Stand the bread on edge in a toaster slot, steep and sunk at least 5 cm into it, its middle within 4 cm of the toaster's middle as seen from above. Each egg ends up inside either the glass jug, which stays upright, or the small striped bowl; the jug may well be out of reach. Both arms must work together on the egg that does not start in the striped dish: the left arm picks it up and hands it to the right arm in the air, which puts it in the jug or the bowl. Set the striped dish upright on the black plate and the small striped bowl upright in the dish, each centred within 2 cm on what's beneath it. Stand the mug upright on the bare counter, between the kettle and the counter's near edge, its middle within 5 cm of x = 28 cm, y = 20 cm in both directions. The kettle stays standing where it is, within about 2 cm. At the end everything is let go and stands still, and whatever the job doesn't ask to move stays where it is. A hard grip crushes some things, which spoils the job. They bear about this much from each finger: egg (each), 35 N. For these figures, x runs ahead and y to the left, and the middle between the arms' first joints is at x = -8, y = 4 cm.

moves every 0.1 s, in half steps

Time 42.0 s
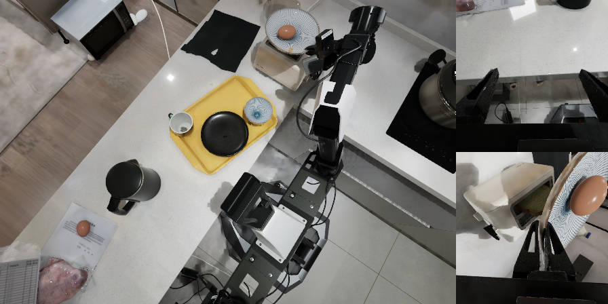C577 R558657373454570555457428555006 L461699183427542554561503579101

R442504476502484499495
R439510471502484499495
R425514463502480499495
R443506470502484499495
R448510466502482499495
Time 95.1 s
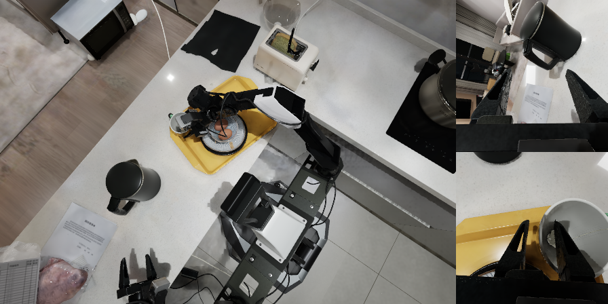C577 R451705316428564472458492590030 L429670214468525591559581499067

R496516498
R499508498499500498471
R499504498500500500471
R500504500500500500484
R501504502499498498491
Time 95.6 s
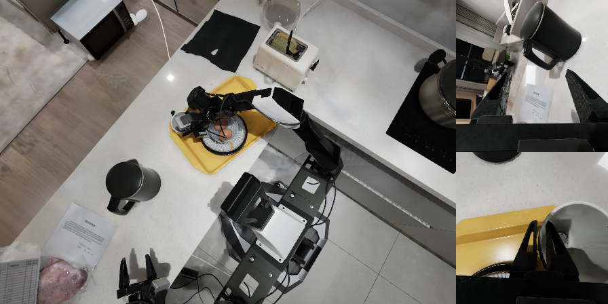C577 R451706316428564472458492590010 L429670214468525591559581499067

R500504500499498498491
R500504500499500498491
R500494500
R501484502
R501466502
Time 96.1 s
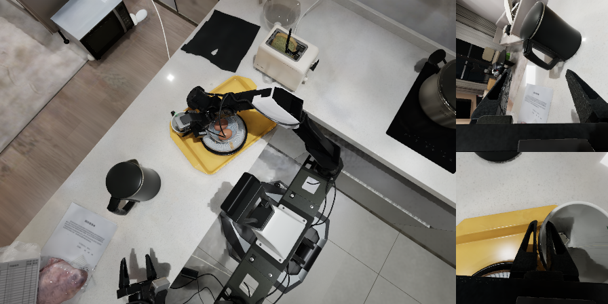C577 R451706315430565471457494590010 L429670214468525591559581499067

R500448503
R494442502
R488436504503500510491
R490446503504500512491
R492460503503500510491
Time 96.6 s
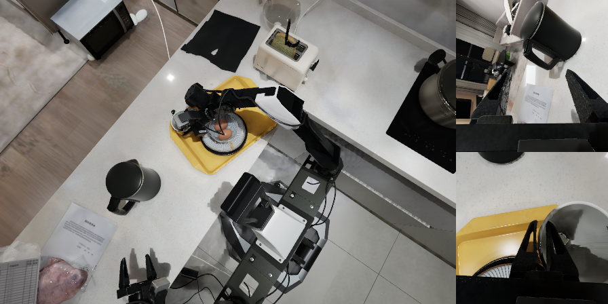C577 R452702315432567471457496590010 L429670214468525591559581499067

R491466502502500509491
R491468502502500509491
R491468502502500509491
R491470502502500509491
R494472502502500509491
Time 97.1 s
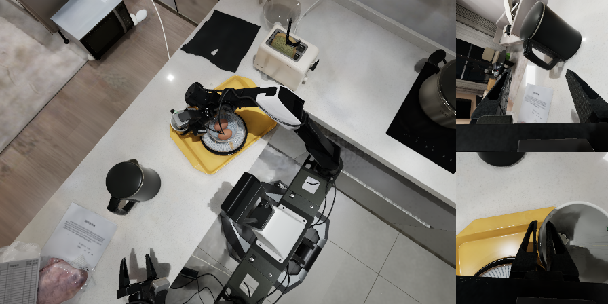C577 R452701315431567471457495590010 L429670214468525591559581499067

R494480502502500506491
R498490501
hold
hold
hold
R502502486
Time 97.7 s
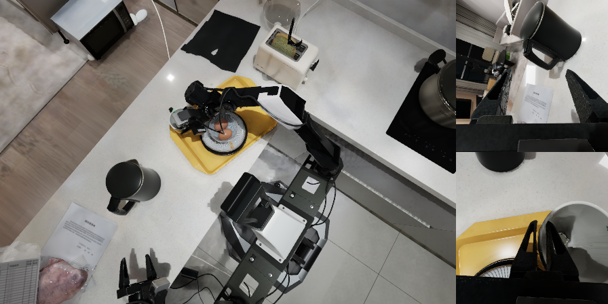C577 R451698315430565472458493590010 L429670214468525591559581499067

R503502470
R503498443
R504494428
R504494428
R504494428
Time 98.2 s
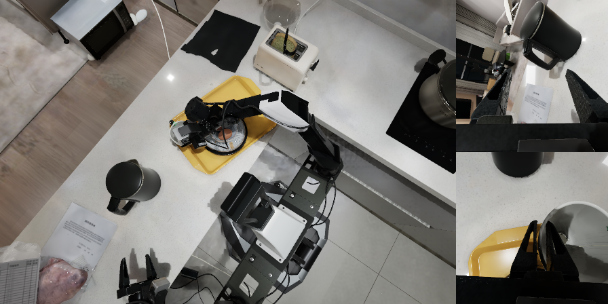C577 R452699302430566472457494590010 L429670214468525591559581499067

R504494428501500504491
R503494420
R502496439
R499496441
R498498437
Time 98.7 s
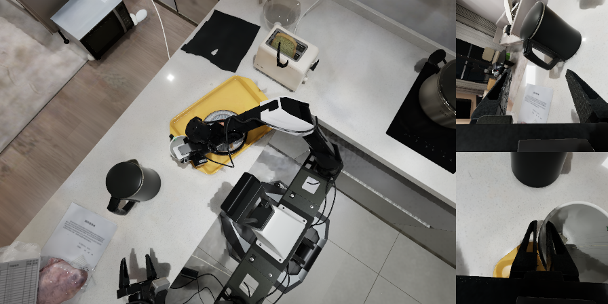C577 R453698287429565473458492591010 L429670214468525591559581499067

R498498420
R500504436
R496506438
R493506433
R493504416500498503491
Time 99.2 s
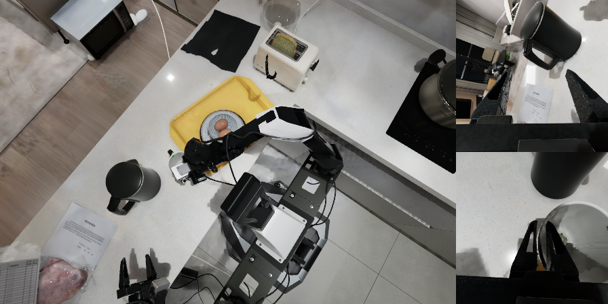C577 R452698273429565473458492591010 L429670214468525591559581499067

R494504435
R494506438
R490506433
R488504417
R495508432
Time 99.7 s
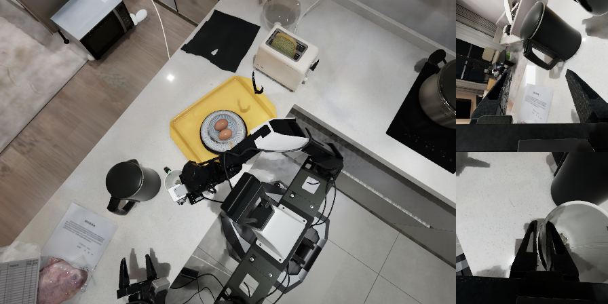C577 R450697255428563472458492590010 L429670214468525591559581499067

R492514436502498499491
R490512433
R488508417
R496510434
R496520444
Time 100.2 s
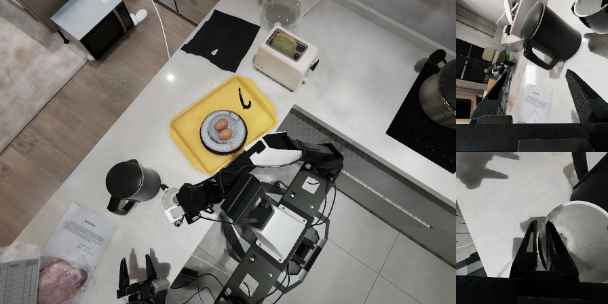C577 R448697241427563472458491590010 L429670214468525591559581499067

R493526453
R493524453503498500491
R499522461
R499526476
R498524487
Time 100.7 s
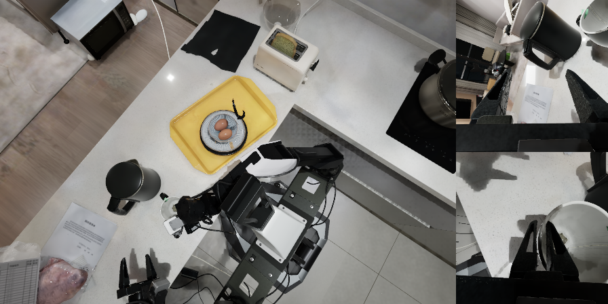C577 R447701234428563472457490590010 L429670214468525591559581499067

R498522491
R500524493
R498522494
R498522497
R498522501
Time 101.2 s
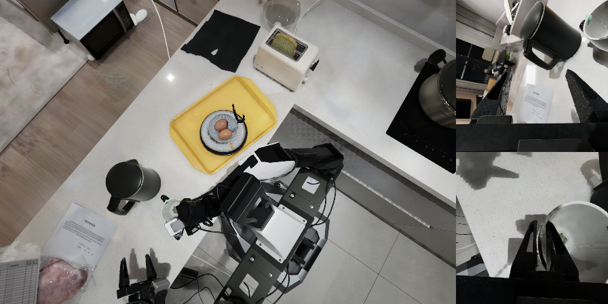C577 R447705232428563472457490590010 L429670214468525591559581499067

R498520504
R500514503502502499519
R498508501500500500519
R500506500500500500515
R506518498
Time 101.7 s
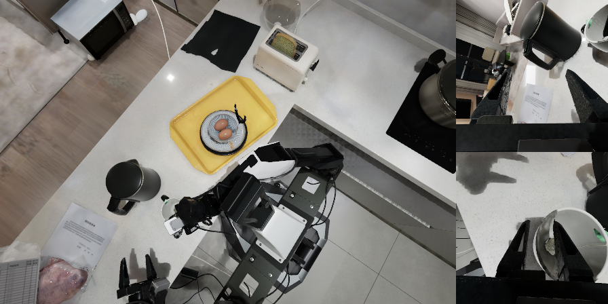C577 R446703233425561472459491591028 L429670214468525591559581499067

R506524498504498495500
R506522498504498495500
R504516499
R504510499
R501506502
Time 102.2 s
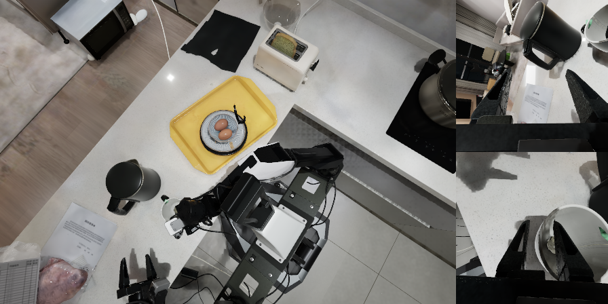C577 R447705233426562472458490590028 L429670214468525591559581499067

hold
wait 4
R503492500
R504484502
R513468510
R520452517498502504500
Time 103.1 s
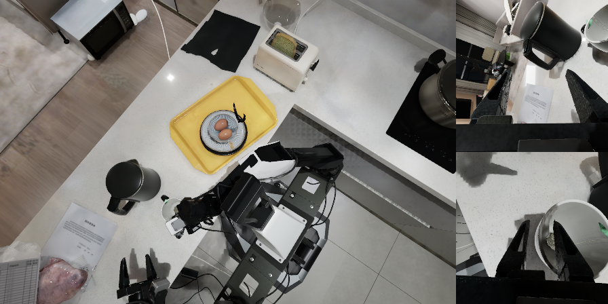C577 R449704234428564473457490590028 L429670214468525591559581499067

R537446533496502508500
R548450544494500512500
R541460542496500511500
R540464548494502512500
R545470554493502515500
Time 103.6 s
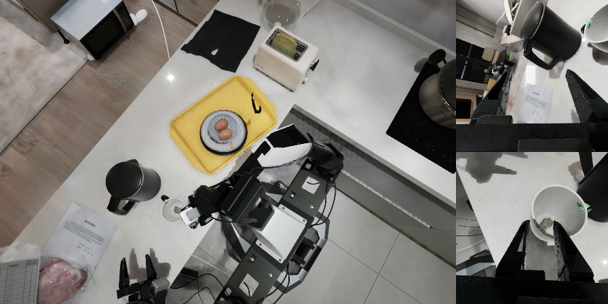C577 R459698241423557470458489590028 L429670214468525591559581499067

R556480563495502514500
R536480545496504508500
R536478545496502508500
R542474551495502514500
R554482560495502514500
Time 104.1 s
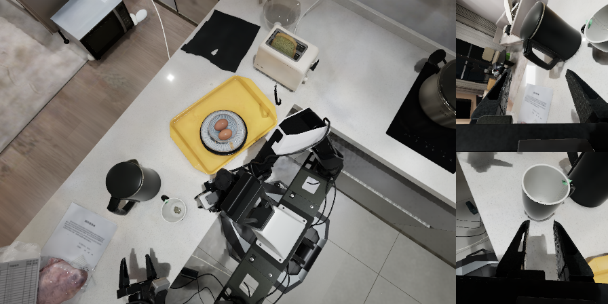C577 R470696252419550469458489590028 L429670214468525591559581499067

R535480544496502511500
R529482539496504508500
R526482535496502508500
R531490535498500507500
R524486532496502508500
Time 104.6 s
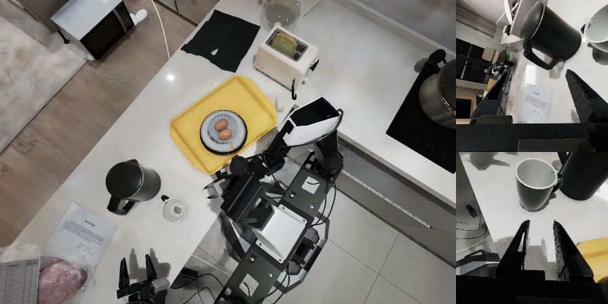C577 R477694259417546468459488590028 L429670214468525591559581499067

R519486526498502507500
R514490519499502506500
R510490517
R511492514498502504500
R511490514
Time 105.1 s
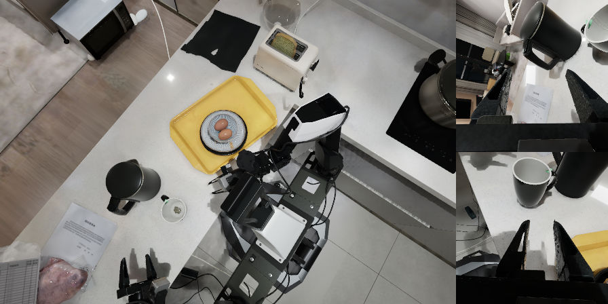C577 R481693263415543468460488591028 L429670214468525591559581499067

R511492514498500504500
R508492514
R504494512
R500494507
R498494504
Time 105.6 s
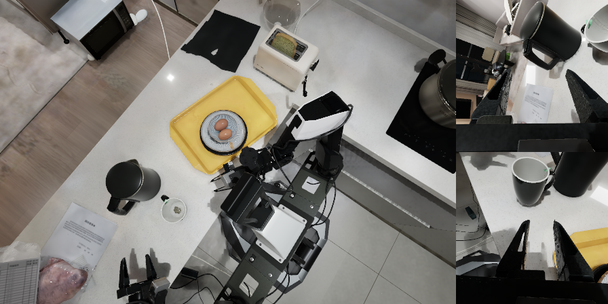C577 R482692265415542468460488591028 L429670214468525591559581499067

R500496503
R500496503
R500496503
hold
hold
hold
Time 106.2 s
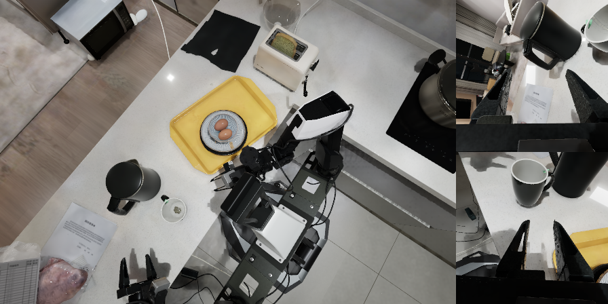C577 R482692265415541468460488591028 L429670214468525591559581499067

hold
hold
hold
hold
hold
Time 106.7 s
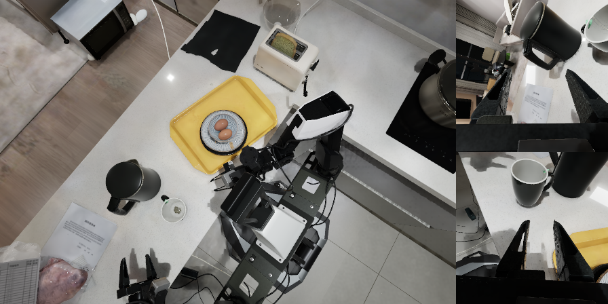C577 R482692265415541468460488591028 L429670214468525591559581499067

hold
hold
hold
hold
hold
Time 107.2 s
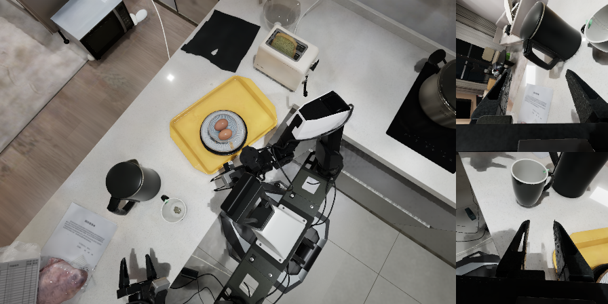C577 R482692265415541468460488591028 L429670214468525591559581499067

done
